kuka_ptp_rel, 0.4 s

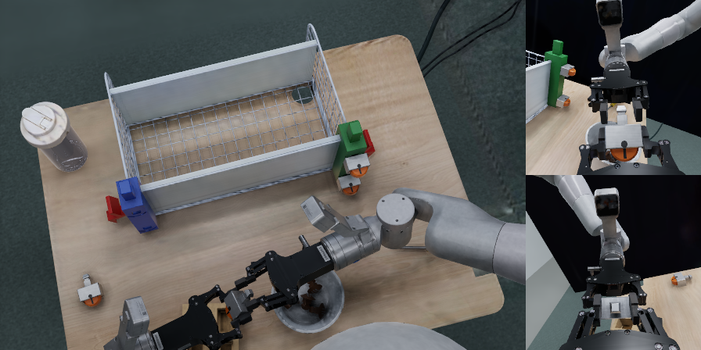R joints 33 40 -79 -85 60 -15 54, 252 60 208, -19 98 2, 93 19 -32, 33. L joints -35 64 101 -93 -69 -44 -41, 238 87 185, 20 -98 -1, -93 -19 32, 40. Camera 110 77 1217, 30 -8 -95, -25 -97 0

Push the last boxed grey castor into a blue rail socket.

R: PTP_REL {A1 2.20, A2 7.06, A3 2.28, A4 -6.32, A5 3.74, A6 3.37, A7 2.26}
R: GRIP(59.7)
L: GRIP(0.0)
